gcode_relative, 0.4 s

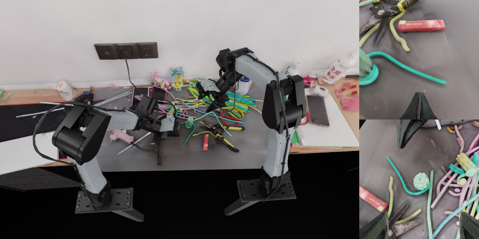R 331 -101 140, -24 61 -76, 94 35 -1, 68. L 243 23 48, -11 -79 -61, -98 18 -7, 0. Camera -146 24 861, 49 -2 -87, -6 -100 -1

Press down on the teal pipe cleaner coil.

T1 G91 G1 X0.4 Y0.2 Z1.3 A0.1 B-0.2 C0.0 S68.4
T2 G91 G1 X2.2 Y6.4 Z3.1 A0.0 B0.2 C0.1 S0.0
